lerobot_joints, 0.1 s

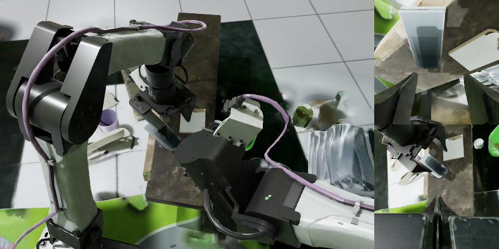R joints 71 68 40 -10 44 54, 197 47 164, 84 32 -44, 14 -91 -40, 0. L joints -13 106 72 -53 -2 -70, 316 125 51, 6 2 -100, 83 -55 4, 66. Camera -120 0 701, 56 12 -82, 21 -98 0
{"right_j1.pos": 71.3, "right_j2.pos": 67.8, "right_j3.pos": 40.3, "right_j4.pos": -9.8, "right_j5.pos": 43.5, "right_j6.pos": 54.1, "right_grip.pos": 0, "left_j1.pos": -13.5, "left_j2.pos": 105.8, "left_j3.pos": 72.5, "left_j4.pos": -53.2, "left_j5.pos": -2.0, "left_j6.pos": -69.9, "left_grip.pos": 76}

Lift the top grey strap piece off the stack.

{"right_j1.pos": 73.9, "right_j2.pos": 65.7, "right_j3.pos": 38.4, "right_j4.pos": -6.1, "right_j5.pos": 47.0, "right_j6.pos": 57.0, "right_grip.pos": 0, "left_j1.pos": -13.5, "left_j2.pos": 105.8, "left_j3.pos": 72.7, "left_j4.pos": -54.4, "left_j5.pos": -2.0, "left_j6.pos": -69.9, "left_grip.pos": 75}
